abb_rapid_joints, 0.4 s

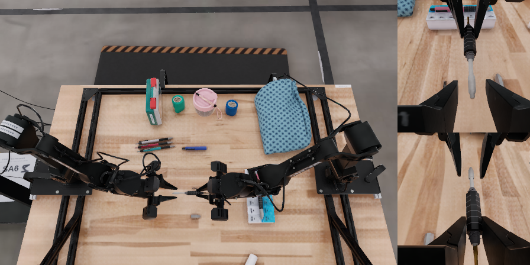R joints 15 105 53 17 15 5, -78 12 106, 5 83 -56, 100 -1 7, 13. L joints -19 85 22 34 -15 -9, -76 99 100, -2 -88 -48, -100 2 1, 24. Camera -305 5 1044, 43 1 -90, 0 -100 -1
T_ROB_R: MoveAbsJ [15.4,104.8,52.9,16.5,14.9,5.1], vmax, fine, tool0;
T_ROB_R: g_MoveTo 13.1;
T_ROB_L: MoveAbsJ [-19.3,85.3,22.2,33.8,-15.2,-9.4], vmax, fine, tool0;
T_ROB_L: g_MoveTo 23.5;

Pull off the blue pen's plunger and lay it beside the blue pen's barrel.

T_ROB_R: MoveAbsJ [15.3,104.9,53.0,16.5,14.8,5.0], vmax, fine, tool0;
T_ROB_R: g_MoveTo 0.0;
T_ROB_L: MoveAbsJ [-19.5,85.6,22.3,33.8,-15.5,-9.5], vmax, fine, tool0;
T_ROB_L: g_MoveTo 0.0;
